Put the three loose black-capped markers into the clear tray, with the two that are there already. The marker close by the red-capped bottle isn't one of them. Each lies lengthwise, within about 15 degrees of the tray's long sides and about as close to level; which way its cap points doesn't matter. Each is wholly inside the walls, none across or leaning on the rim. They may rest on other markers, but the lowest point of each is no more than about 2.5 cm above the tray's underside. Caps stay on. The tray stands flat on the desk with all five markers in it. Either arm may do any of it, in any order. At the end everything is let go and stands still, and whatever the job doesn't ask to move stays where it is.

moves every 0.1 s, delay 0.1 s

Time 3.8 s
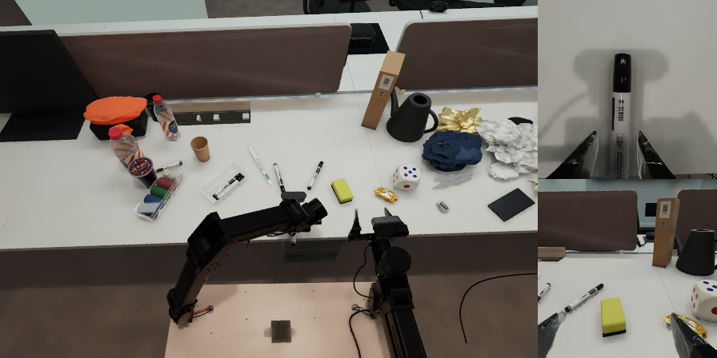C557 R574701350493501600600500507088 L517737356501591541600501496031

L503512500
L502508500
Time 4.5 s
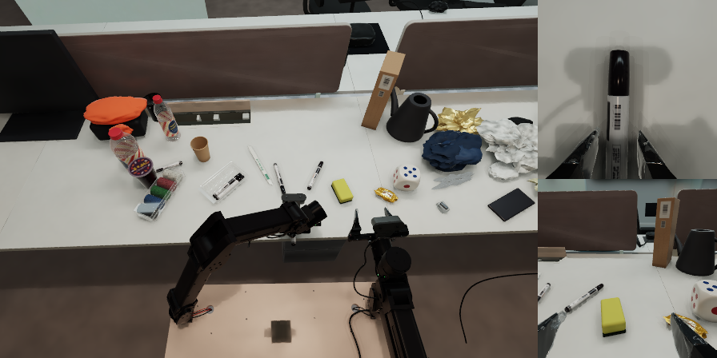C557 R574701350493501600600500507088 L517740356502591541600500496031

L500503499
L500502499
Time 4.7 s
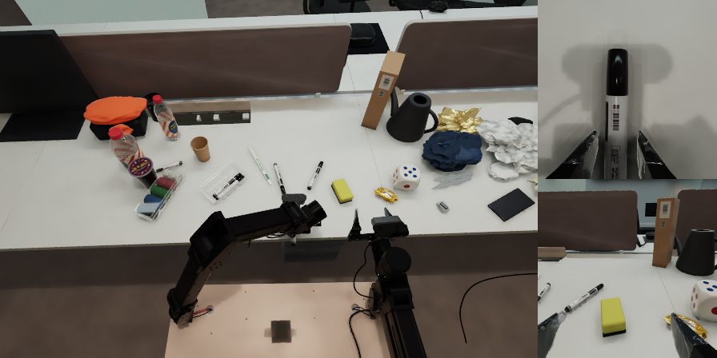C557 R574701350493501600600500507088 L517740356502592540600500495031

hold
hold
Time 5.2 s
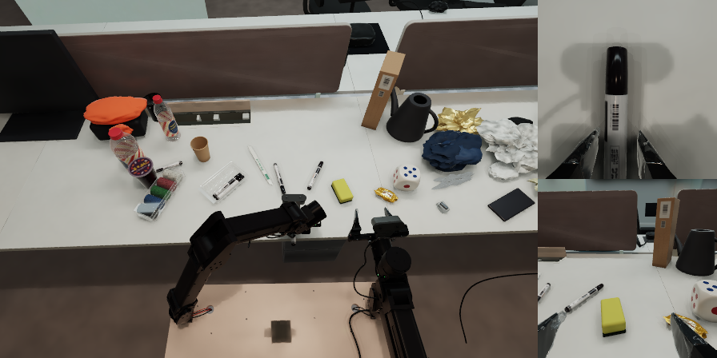C557 R574701350493501600600500507088 L517741356502592540600500495025

L500500500500500500483
L500500500500500500486
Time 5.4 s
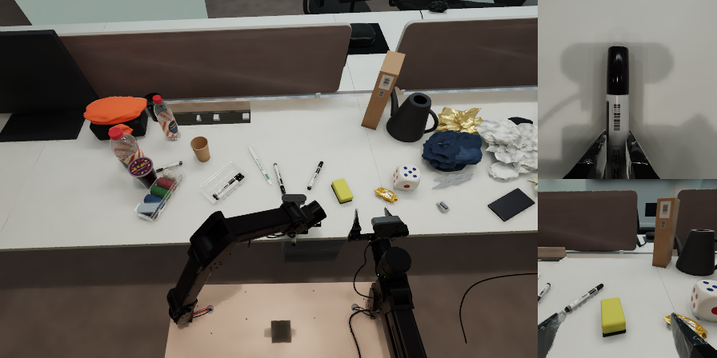C557 R574701350493501600600500507088 L517741356503592540600500494016

L500500500500500500486
L500500500500500500486
L499491500
L498482501
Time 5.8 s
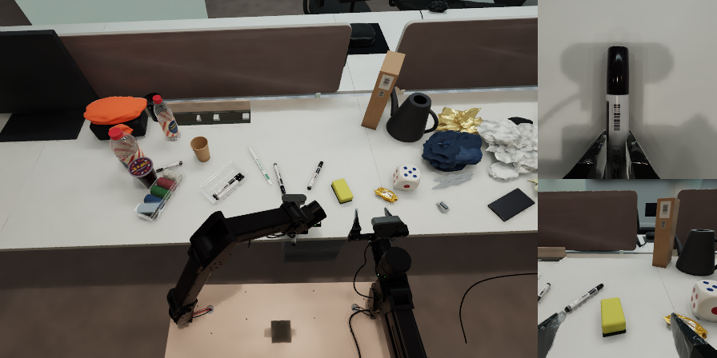C557 R574701350493501600600500507088 L517741356502592539600500494016

L486467507500501500490
L475455514501503500490
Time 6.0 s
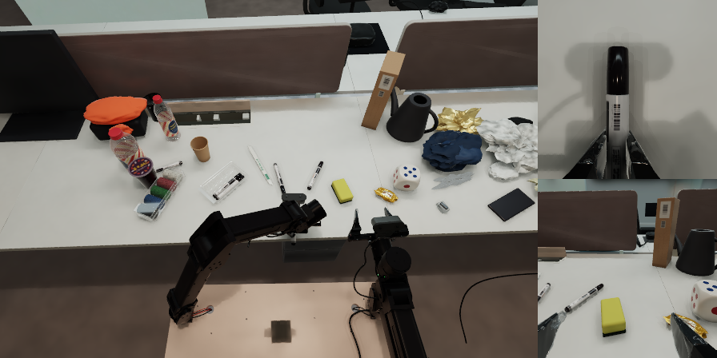C557 R574701350493501600600500507088 L516736356502592539600500494016

L458461524501510500490
L447473530501516501490
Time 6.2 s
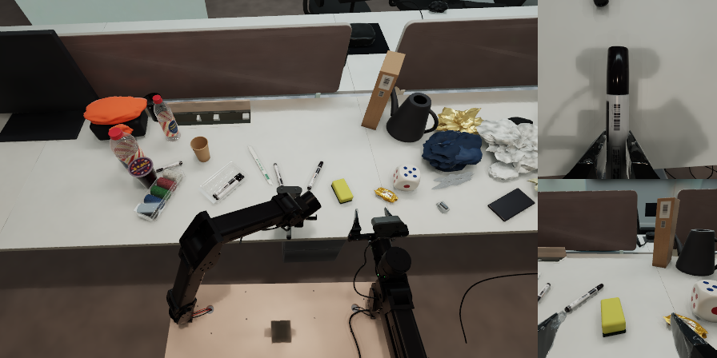C557 R574701350493501600600500507088 L509728360505592539600499490016

L443485533501520501490
L445489534502523501490
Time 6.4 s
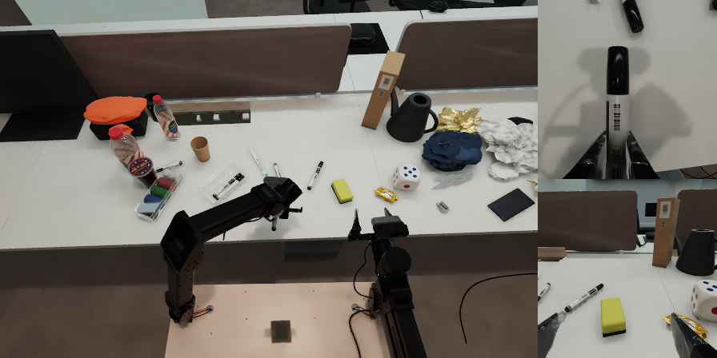C557 R574701350493501600600500507088 L499725365507592538599500484016

L448492533502525500490
L447495534502525500490
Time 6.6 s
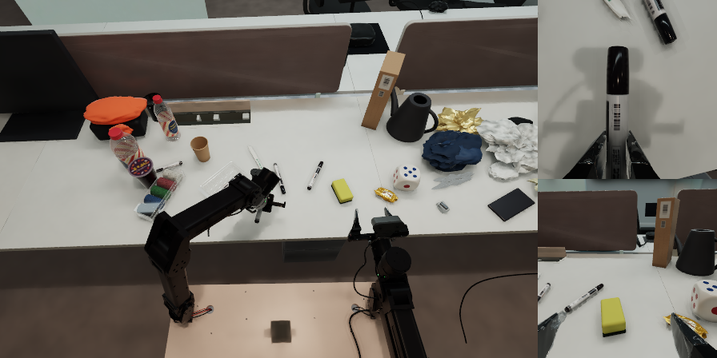C557 R574701350493501600600500507088 L485724373513592536595499468016

L447496534502525500490
L447497534502525500490
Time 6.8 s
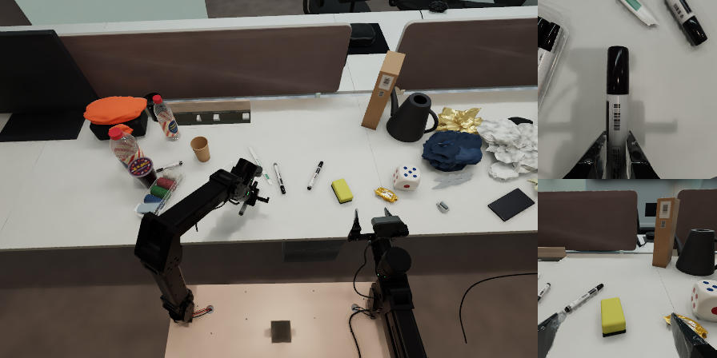C557 R574701350493501600600500507088 L473724380518593534590499456016

L448497533502525500490
L449499532502524500490
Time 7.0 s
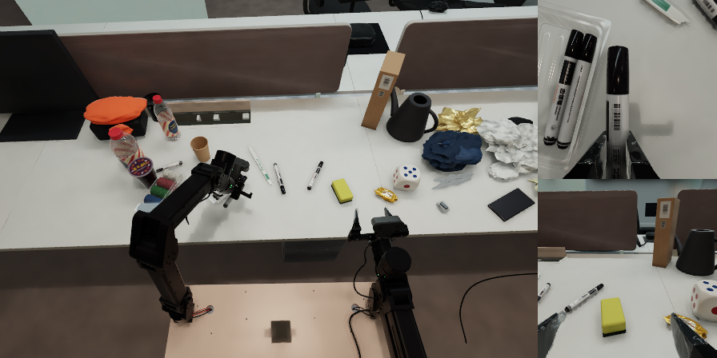C557 R574701350493501600600500507088 L462723387522592532583499445016

L457502525501519501490
L464502521501513500490
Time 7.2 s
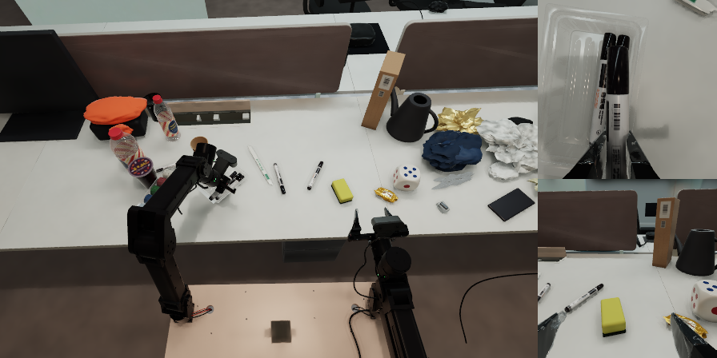C557 R574701350493501600600500507088 L451724392525592530577500436016

L478501514500509499490
L487500509500505499490
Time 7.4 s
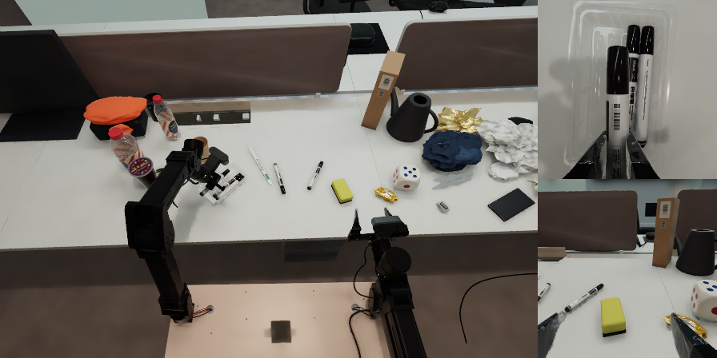C557 R574701350493501600600500507088 L445725396526592529574500433016

L498499503500503499490
L502498501
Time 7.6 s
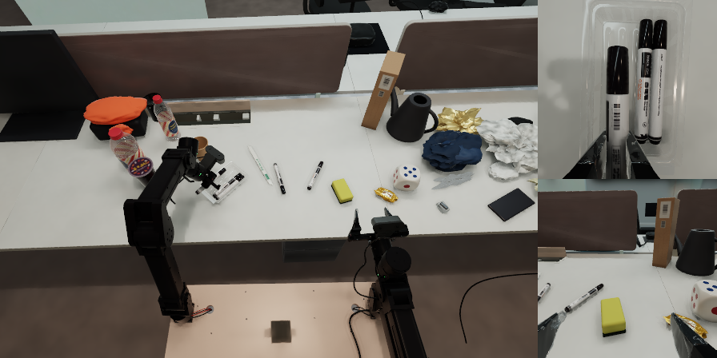C557 R574701350493501600600500507088 L444725396526592528573500432016

L503498500
L503498501
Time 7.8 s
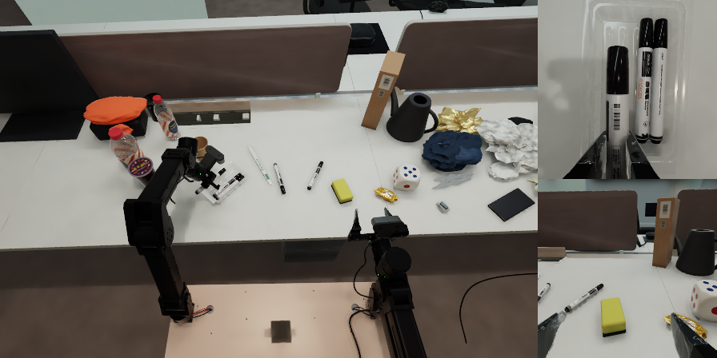C557 R574701350493501600600500507088 L444725396526592528573500431016

L503498501
L503498500
L502498500
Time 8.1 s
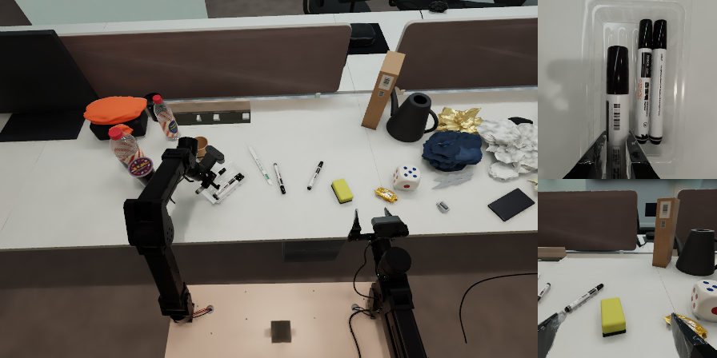C557 R574701350493501600600500507088 L444725396527592528572500431016

L502498500
L501499500
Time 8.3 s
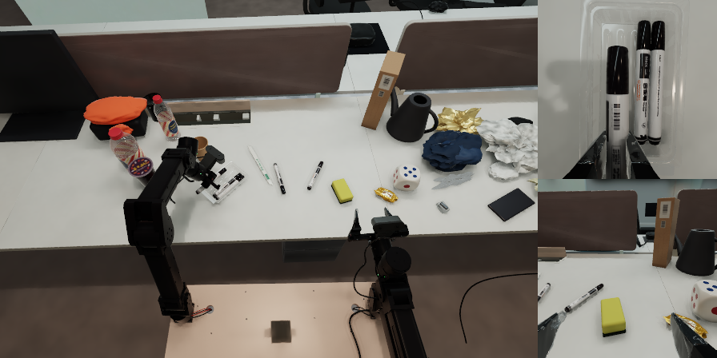C557 R574701350493501600600500507088 L445725396527592528572499431016

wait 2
L503500503
L506500506
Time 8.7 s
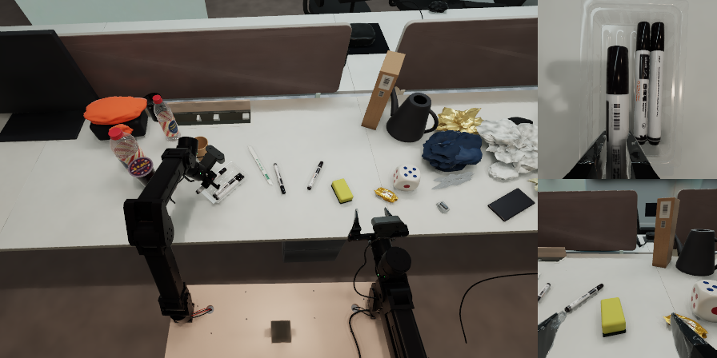C557 R574701350493501600600500507088 L445725397528592528572499431016

L512501512500501500490
L516502516
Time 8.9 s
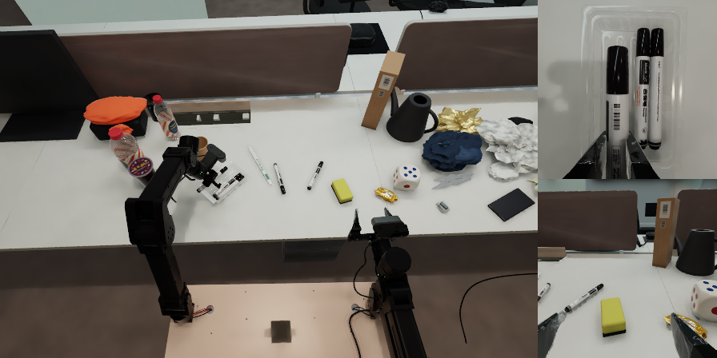C557 R574701350493501600600500507088 L447725399528592528571500430016

L517510517
L516518515500500500490
